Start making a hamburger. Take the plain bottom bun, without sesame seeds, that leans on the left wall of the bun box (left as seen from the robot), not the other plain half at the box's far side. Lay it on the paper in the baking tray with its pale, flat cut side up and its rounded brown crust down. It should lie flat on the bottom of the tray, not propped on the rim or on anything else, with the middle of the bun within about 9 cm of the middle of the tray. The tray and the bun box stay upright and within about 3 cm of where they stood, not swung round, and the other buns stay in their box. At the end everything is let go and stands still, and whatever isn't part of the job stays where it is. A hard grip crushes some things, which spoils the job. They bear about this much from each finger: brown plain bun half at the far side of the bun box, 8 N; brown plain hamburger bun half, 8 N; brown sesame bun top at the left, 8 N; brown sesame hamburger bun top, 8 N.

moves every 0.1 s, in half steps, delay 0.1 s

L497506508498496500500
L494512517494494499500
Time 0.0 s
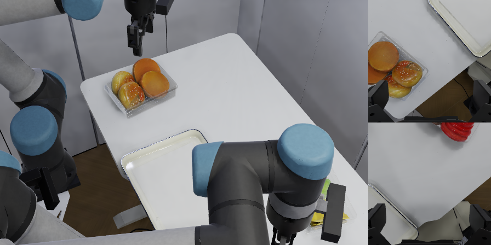C550 R549705352503600501473501404085 L478704486500600500476500403085

L482530542486484498500
L473548565480476497500
L461574596470462496500
L449594620463452493500
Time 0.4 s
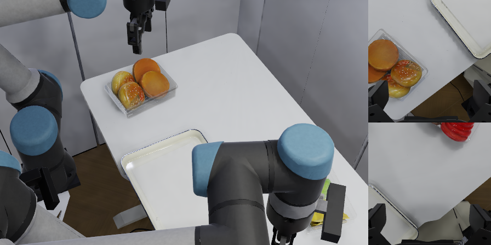C550 R549705352503600501473501404085 L477706490502600496482496402085

L443610640457446492500
L437622651453440492500
L437630655451438491500
L434634657451436491500
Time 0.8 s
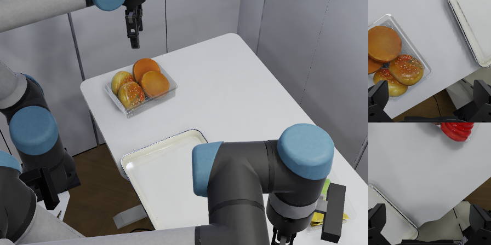C550 R549705352503600501473501404085 L471718506507598480503480402085

L437640655449436489500
L439644651449436489500
L447642638453440490500
L453638625455444492500
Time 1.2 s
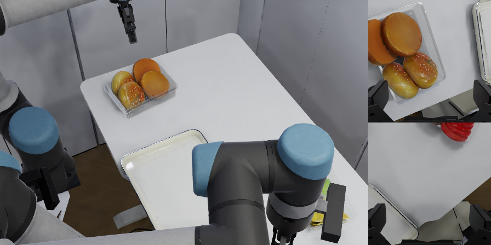C550 R549705352503600501473501404085 L464733525519591464527460412085

L464620602463452493500
L473606583469460494500
L480582560476470495500
L486562543482478496500
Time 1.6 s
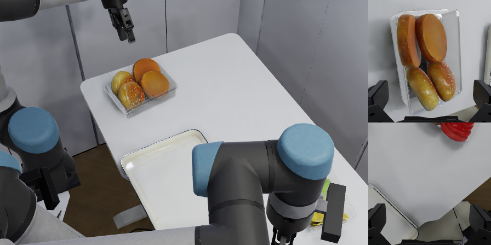C550 R549705352503600501473501404085 L459748538530584454542445428085

L493542525488486498500
L496526516492490499500
L497514508496494499500
L499508504
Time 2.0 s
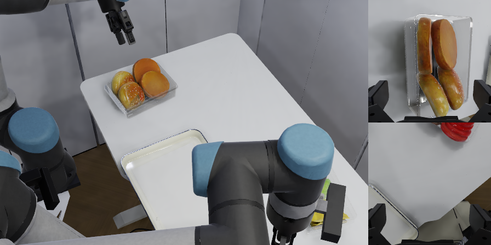C550 R549705352503600501473501404085 L458754542535581452546441434085

L500504502
hold
hold
hold
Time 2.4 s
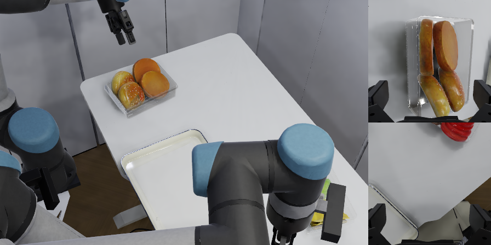C550 R549705352503600501473501404085 L458755543535580452547440435085

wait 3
L510510499
L522520503
L543546498
L560568492498500502500
L561576482
L556578473
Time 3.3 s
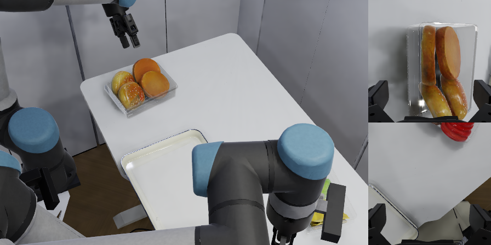C550 R549705352503600501473501404085 L462759543535580452547440435085

L542566471
L532554472
L521536481500500500460
L512522487500500500460
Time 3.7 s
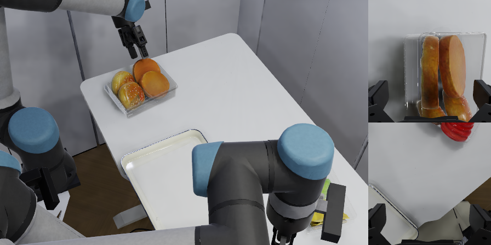C550 R549705352503600501473501404085 L468768540535580451548440436085

L507512493500500500460
L505506495
L503502496500500500460
L502500498500500500460
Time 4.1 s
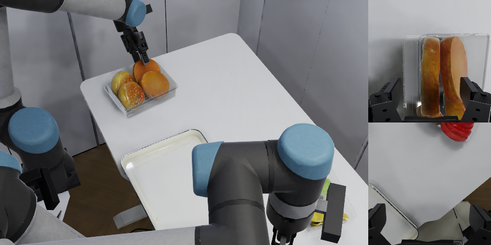C550 R549705352503600501473501404085 L469770539535580452548440436053

L502500498500500500474
L502500498500500500475
L500500500500500500485
hold
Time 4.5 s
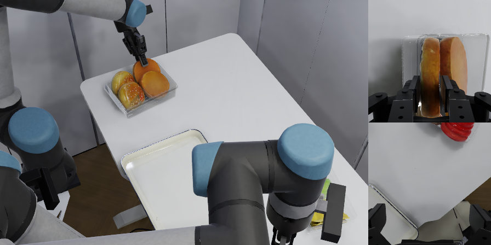C550 R549705352503600501473501404085 L469770539535580451548440436021

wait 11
L495486507
L490474515
L480446530
L472422541
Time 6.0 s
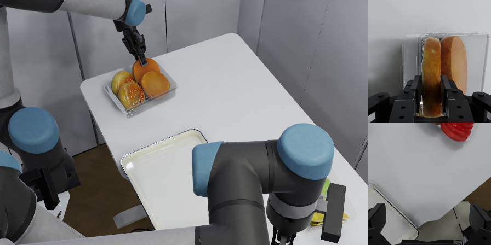C550 R549705352503600501473501404085 L468769539535580451548440436020

L465404548
L463394551
L468406544
L475420537
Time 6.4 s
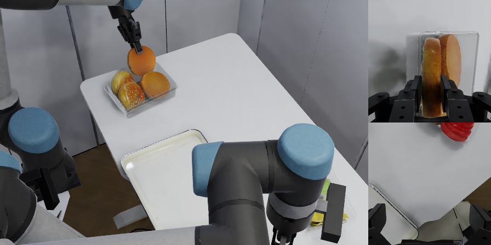C550 R549705352503600501473501404085 L465759545535580451548440436020

L483444524
L490464515
L495478507
L497488504
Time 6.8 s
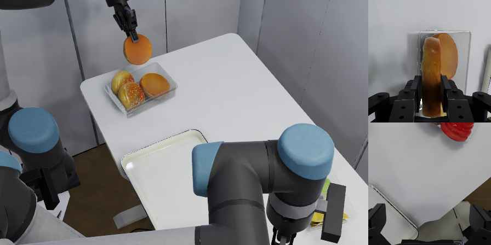C550 R549705352503600501473501404085 L462752548535580451548440436020

L500492502
L500494502
hold
hold
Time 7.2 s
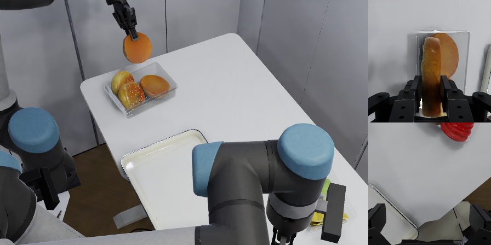C550 R549705352503600501473501404085 L462751548535580451548440436020

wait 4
L503492492504500503500
L506482483505500505500
L519464450516498512500
L529450419523498521500
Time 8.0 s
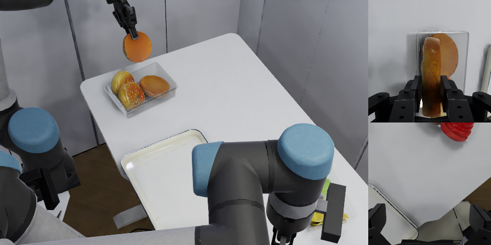C550 R549705352503600501473501404085 L462749548535581453548441435020

L545446377536496533500
L556448344547494541500
L565460321556492548500
L568470309561490553500
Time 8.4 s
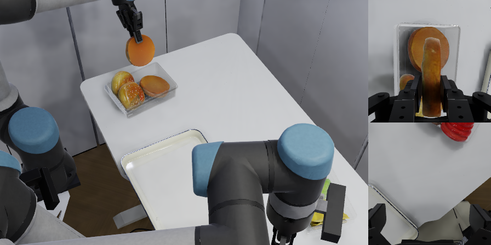C550 R549705352503600501473501404085 L467743535524590465555457429020

L569484304565490555500
L567492303567490556500
L567502303569490556500
L567508303571492556500
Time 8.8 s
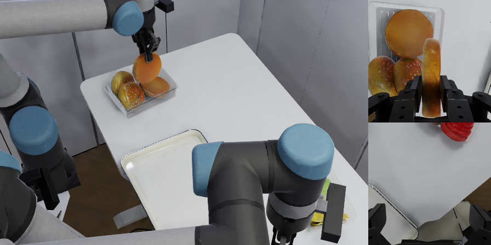C550 R549705352503600501473501404085 L476740511502599490565491424020

L567518301571492556500
L568522299571492556500
L570530296567494556500
L572536294565494553500
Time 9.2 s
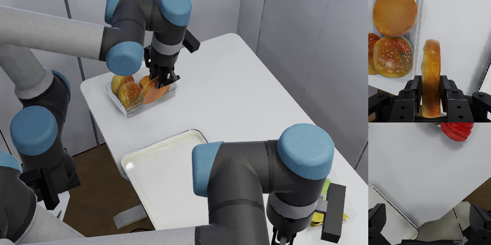C550 R549705352503600501473501404085 L485742487477596517565528429020

L575548290562494551500
L575560288558494546500
L572576294549496539500
L570590300542496534500
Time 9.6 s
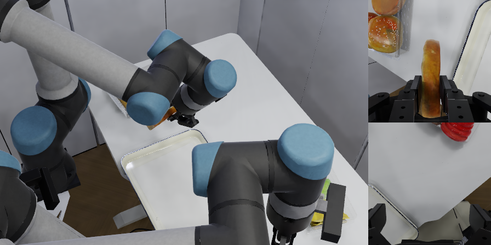C550 R549705352503600501473501404085 L494747462457582539557558442020

L560598327531498524500
L551602351522498519500
L535596388515498512500
L525588419509500507500
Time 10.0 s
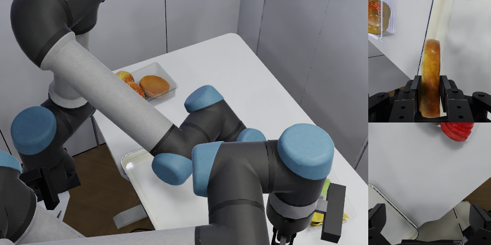C550 R549705352503600501473501404085 L502758441448570549551572452020

L515572446505500505500
L511560465
L505540478
L504526488
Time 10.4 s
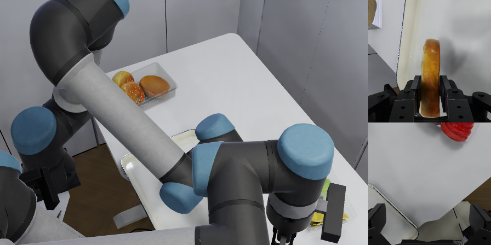C550 R549705352503600501473501404085 L505766433446567551549574454020

L501516492
L501510496
L499506496
L498506498
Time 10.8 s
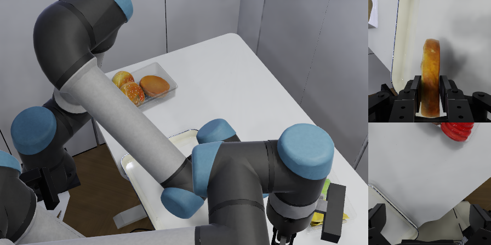C550 R549705352503600501473501404085 L505768432446567551549574454020

L498504498
hold
hold
hold
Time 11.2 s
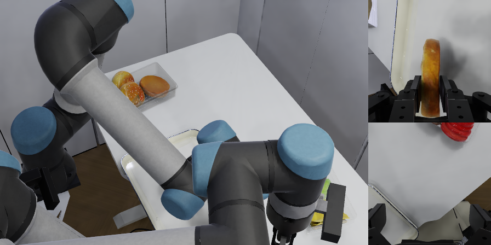C550 R549705352503600501473501404085 L505769432446567551549574454020

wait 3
L500500500500500500530
L500500500500500500530
L500500500500500500530
L500500500500500500530
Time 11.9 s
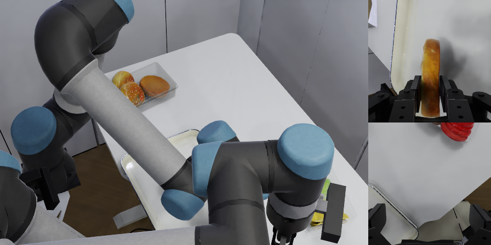C550 R549705352503600501473501404085 L505769432446567551549574454026

L500500500500500500518
hold
hold
hold
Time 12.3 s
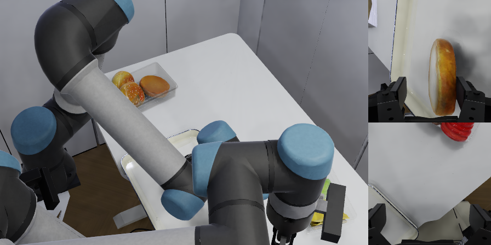C550 R549705352503600501473501404085 L505769432446567551549574454050

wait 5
L505508497
L509518491
L516528484
L523536479
L530538472
L535536468
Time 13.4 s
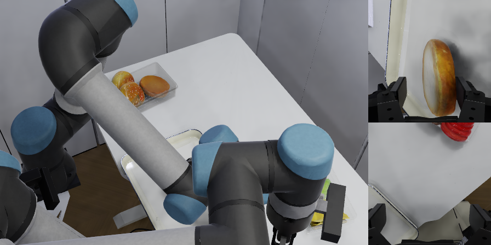C550 R549705352503600501473501404085 L507772431446567551549575454050

L544516460
L551496454
L553452451
L553412451
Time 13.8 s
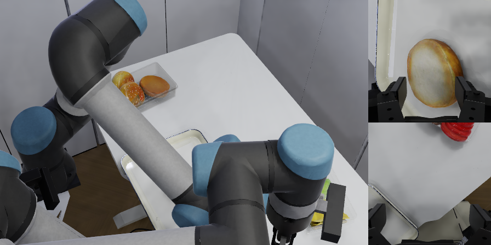C550 R549705352503600501473501404085 L511774426446567551549574454050

L546390456
L539378463
L530396472
L521414479
